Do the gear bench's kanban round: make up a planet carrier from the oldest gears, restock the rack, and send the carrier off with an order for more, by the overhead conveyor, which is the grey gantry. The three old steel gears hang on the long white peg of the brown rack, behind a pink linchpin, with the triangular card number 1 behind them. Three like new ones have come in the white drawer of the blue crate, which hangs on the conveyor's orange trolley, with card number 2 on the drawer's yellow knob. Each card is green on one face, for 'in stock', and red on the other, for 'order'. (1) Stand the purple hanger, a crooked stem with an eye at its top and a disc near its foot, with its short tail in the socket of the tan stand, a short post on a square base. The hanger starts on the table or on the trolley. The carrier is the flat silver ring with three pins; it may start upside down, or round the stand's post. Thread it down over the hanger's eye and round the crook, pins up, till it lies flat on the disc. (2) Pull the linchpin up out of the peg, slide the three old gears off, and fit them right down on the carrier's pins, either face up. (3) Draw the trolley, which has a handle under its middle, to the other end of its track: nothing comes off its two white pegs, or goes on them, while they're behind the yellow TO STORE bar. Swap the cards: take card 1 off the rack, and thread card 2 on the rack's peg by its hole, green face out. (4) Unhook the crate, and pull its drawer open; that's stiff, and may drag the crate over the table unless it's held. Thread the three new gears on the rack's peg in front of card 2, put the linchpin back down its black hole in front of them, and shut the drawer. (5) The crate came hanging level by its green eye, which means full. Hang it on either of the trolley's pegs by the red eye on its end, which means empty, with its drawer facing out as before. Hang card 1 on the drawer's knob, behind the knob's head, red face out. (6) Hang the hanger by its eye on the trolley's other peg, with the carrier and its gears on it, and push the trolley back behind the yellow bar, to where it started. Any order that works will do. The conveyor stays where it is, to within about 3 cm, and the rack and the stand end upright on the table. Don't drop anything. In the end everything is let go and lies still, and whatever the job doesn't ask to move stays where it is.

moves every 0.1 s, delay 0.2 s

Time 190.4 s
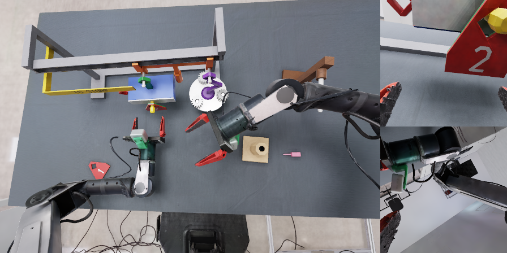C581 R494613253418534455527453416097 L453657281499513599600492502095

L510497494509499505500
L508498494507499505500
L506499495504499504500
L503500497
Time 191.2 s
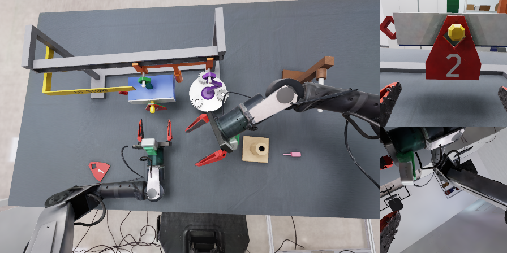C581 R494613253418534455527453416097 L458654278498498600600500502095

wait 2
L501501513499500500500
L503501538496498498500
L504497547496498498500
L506488532
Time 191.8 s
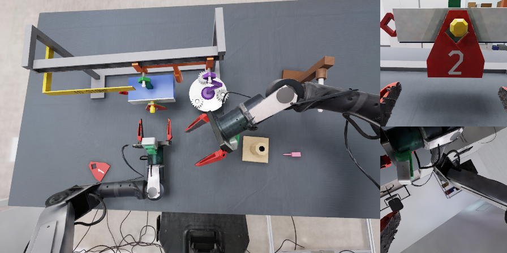C581 R494613253418534455527453416097 L457657283496502600600501504095

L504492512
L501499502
hold
hold
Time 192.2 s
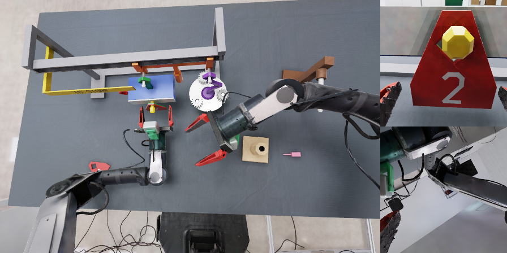C581 R494613253418534455527453416097 L459654291495502600600500505095

hold
L500500501500500499461
L500500501500500499461
L500500500500500500475
L500499500500500500485
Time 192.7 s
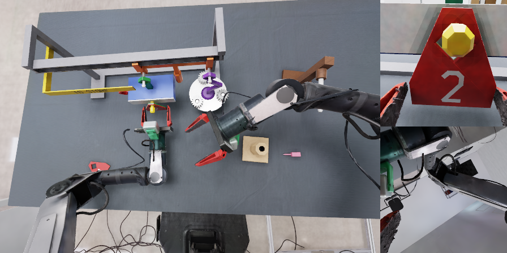C581 R494613253418534455527453416097 L459655291495502600600499505072

L500499500500500500485
L500499501500500500485
L500500501
L500499500
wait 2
R502497499498499498500
R505490495494496494500
R510478491488493488500
R514466489485490483500
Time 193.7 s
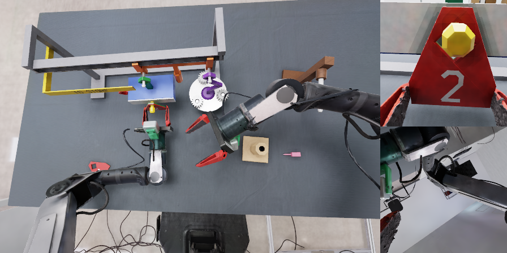C581 R495612251420535450528448419097 L459655291495502600600499505072

R519458487485488479500
R522453486487488476500
R524452486489488476500
R524455488492489478500
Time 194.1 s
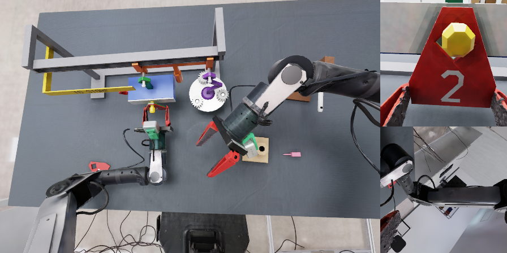C581 R504599244441540430518422440097 L459655291495502600600499505072

R519463492495492482500
R511475496498495489500
R504488499500498496500
R500496500
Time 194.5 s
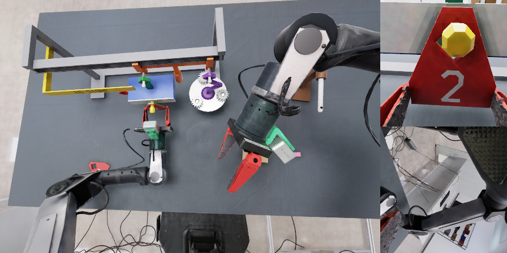C581 R512585240462545419504413450097 L459655291495502600600499505072

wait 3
L500499499
L500496497
L501495496
L501497497
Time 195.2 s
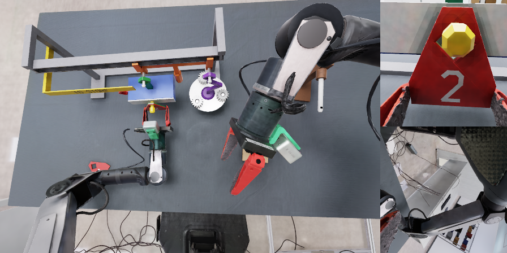C581 R512584240462545419504414450097 L459654291496502600600499504072

hold
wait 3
L500501490
L501500472
L502502466
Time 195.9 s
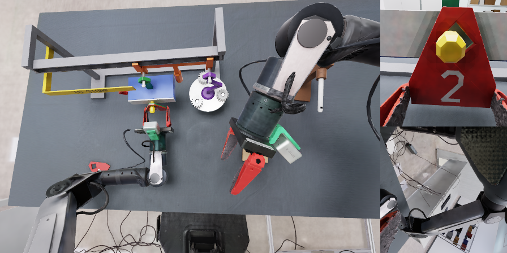C581 R512584240462545419503413450097 L460653289496502600600499504072

L501508476
L498507491
L498501498
hold
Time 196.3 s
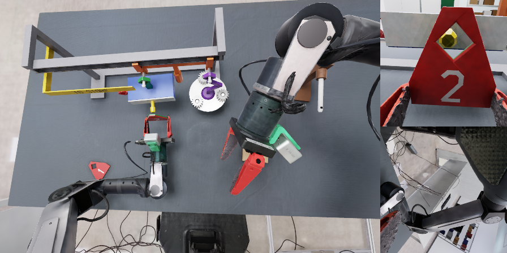C581 R512584240462545419503414450097 L461653281496503600600498504072

hold
hold
L499499499499502502490
L500497496496508506490
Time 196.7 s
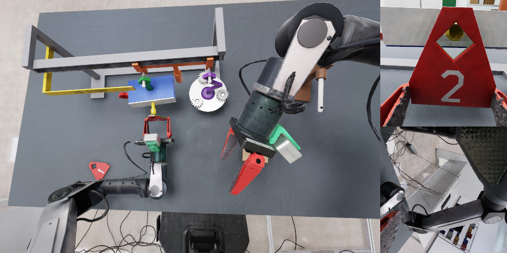C581 R512584240462545419503414450097 L461653281496503600600499504072

L502493490493516510490
L500486482492522513490
L499479473493526515490
L499475465495527515490
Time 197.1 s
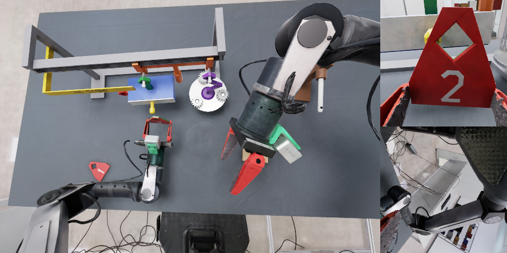C581 R512584240462545419503414450097 L464650276516512598598511483072

L500472462497525512490
L500474465498520508490
L498482477499512505490
L497493491500504503490
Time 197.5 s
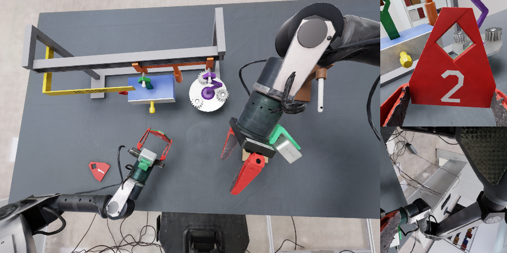C581 R512584240462545419503414450097 L467640261547522585582524448072

L498499499
hold
hold
hold
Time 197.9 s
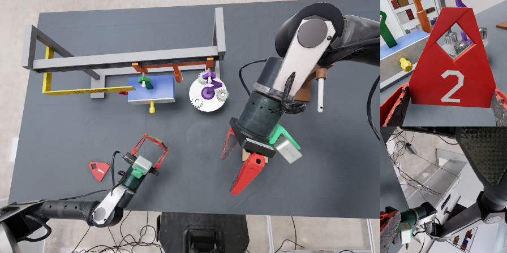C581 R512584240462545419503414450097 L465639259549523584580527446072

L509495500501504499490
L530481500503513499490
L554462497507524499490
L572440488512533497490
L576426475516539496490
L570421462518541495490
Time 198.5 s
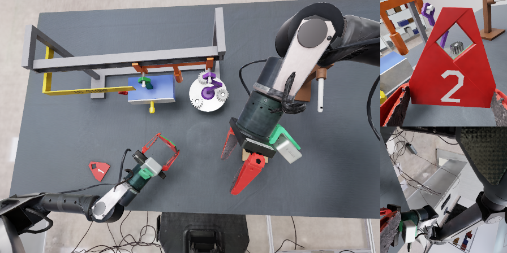C581 R512584240462545419503414450097 L483628256572518567560531427072

L555426455519538495490
L538440456517530496490
L521461470511519497490
L509482487504508498490
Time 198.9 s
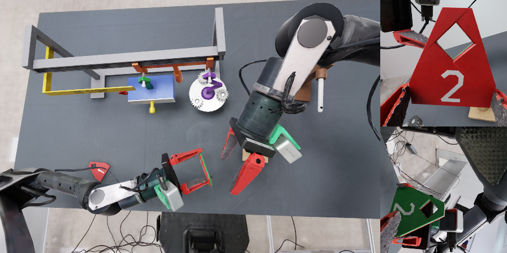C581 R512584240462545419503414450097 L505601239597503524520547414072

L502495497
L501499499
hold
hold
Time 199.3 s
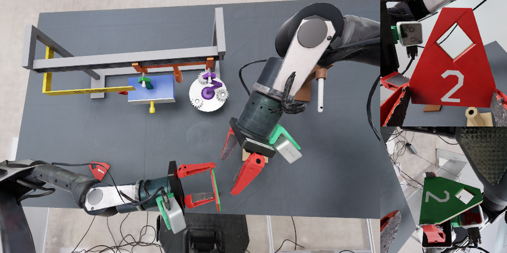C581 R512584240462545419503414450097 L508597235598501517515550415072

hold
R492506489500499501500
R479517467501498504500
R477521458501496505500
R489514473500496502500
R497506492
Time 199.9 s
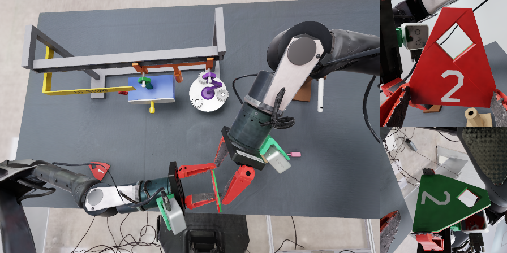C581 R506588231462545419508415449097 L508596235599500517515550415072

R499503499
R499502500
hold
hold
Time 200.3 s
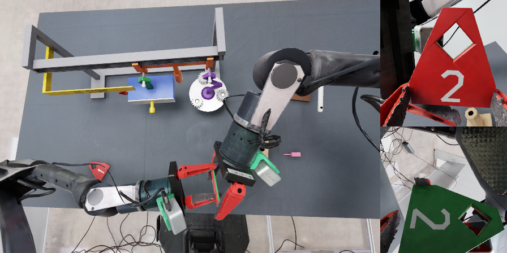C581 R505589229463545419509414449097 L508596235599500517515550415072

R500501500500500500466
R500501500500500500466
R500500500500500500479
R500501500500500500484
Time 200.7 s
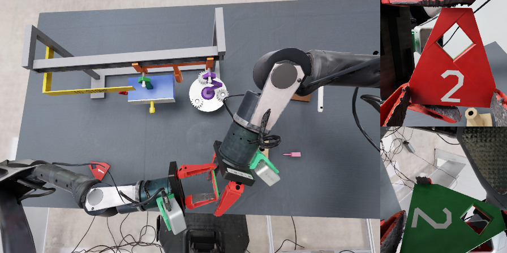C581 R505589229463545419509414449079 L508596235599501517515550415072

R500501500500500500484
R500501500500500500484
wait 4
L500500500500500500524
L500501500500500500524
L500500500501500500517
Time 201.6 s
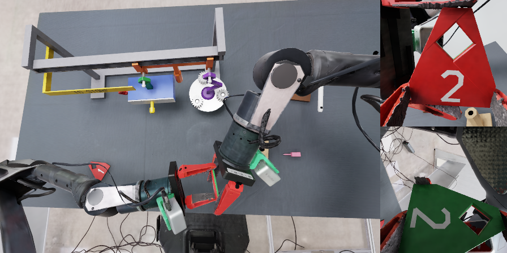C581 R505590229463545419509415448079 L508597235599501517515550415078

R500497500
R500498500
R500498499
R500498499
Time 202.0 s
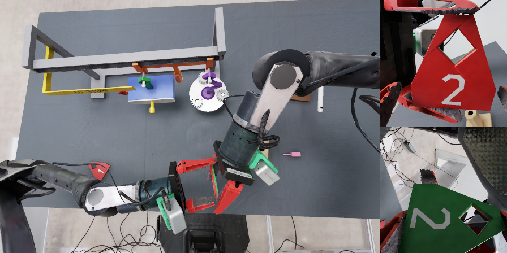C581 R505590229463545419509415449079 L508597235599501517515550415094

hold
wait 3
R502500501497501502490
R507500504490506507490
R515502510481513513490
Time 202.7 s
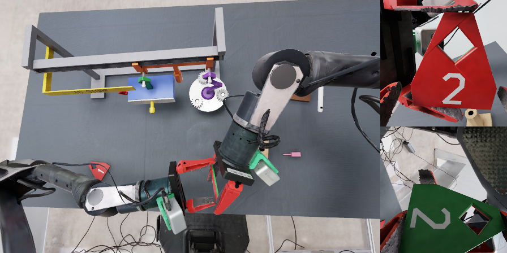C581 R505589229463544418509414450079 L508596235599500517515550415094

R527507520472521518490
R538515530467528520490
R548527539465536519490
R558539544467542515490
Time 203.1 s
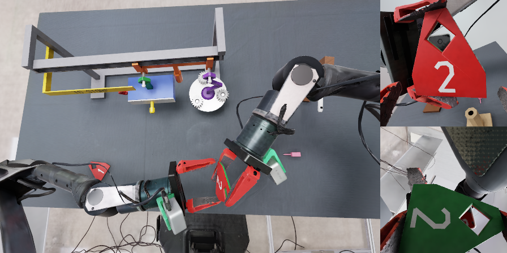C581 R512588234438505421525406475079 L508596235599500517515550415094

R568551542469545509490
R573557536473544503490
R571558525477538497490
R561550514483530495490
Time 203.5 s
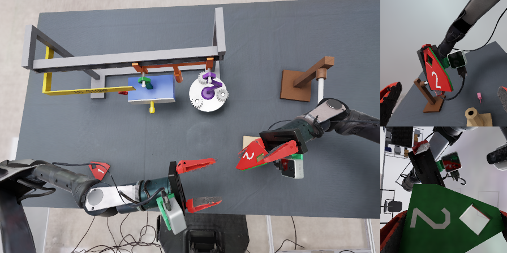C581 R533601251410467472536407494079 L508596235599500517515550415094

R542534505489519495490
R521519499494508497490
R507507498
R502503499
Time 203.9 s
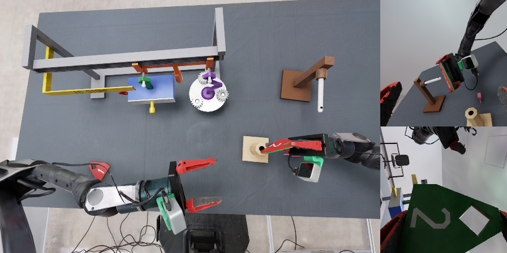C581 R550614255405470504530405500079 L508596235599500517515550415094

R501502499
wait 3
R508507509499506498490
R530524531496520493490
R562546549492534486490
R589561550489541480490
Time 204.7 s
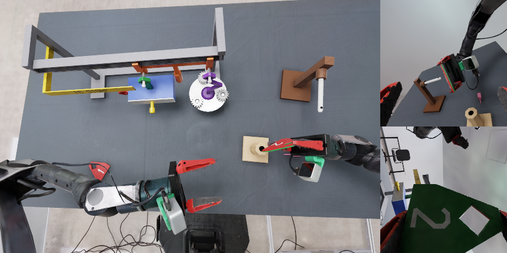C581 R553617260405472516528404498079 L508596235599500517515550415094

R596561536489537478490
R574544516491524484490
R536520502495510493490
R510505498499503498490
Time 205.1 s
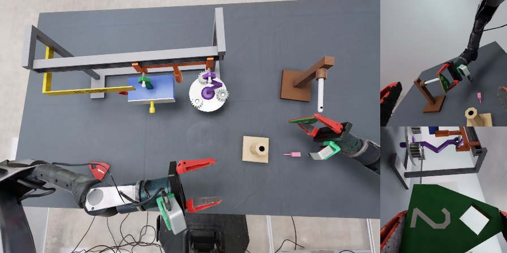C581 R586639277421501561502400503079 L508596235599500517515550415094

hold
hold
hold
hold
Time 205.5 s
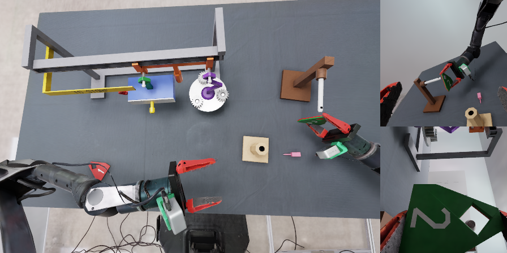C581 R589640276422502563500400504079 L508596235599500517515550415094

hold
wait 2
R500499502499501500490
R500499507499503500490
R500498508499504501490
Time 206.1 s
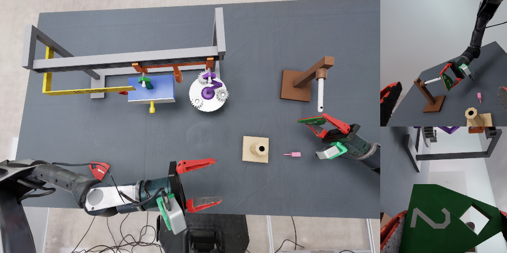C581 R588640276422502563501400505079 L508596235599500517515550415094

R500498505
R499498502
R499498502
R499498502
